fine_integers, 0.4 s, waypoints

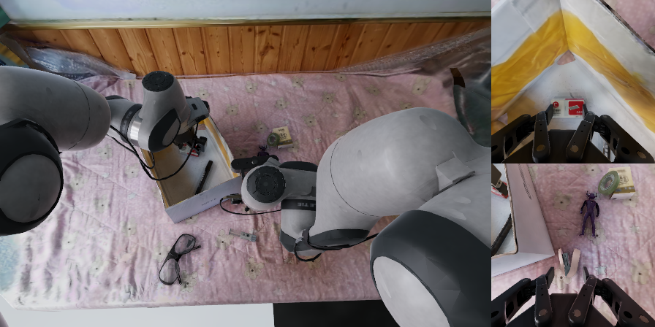R 431 -53 29, 30 3 -95, 12 -99 1, 61. L 611 157 19, 10 -3 -99, -31 -95 0, 59. Camera 110 -26 845, 48 0 -88, 0 -100 0
43118,-5291,2912,-30861,-1870,-4786,6097,61118,15732,1908,30856,-4824,1634,5930

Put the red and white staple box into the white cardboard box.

43566,-5109,1970,-30819,-1869,-4798,6048,61103,15719,1926,30854,-4812,1650,1975
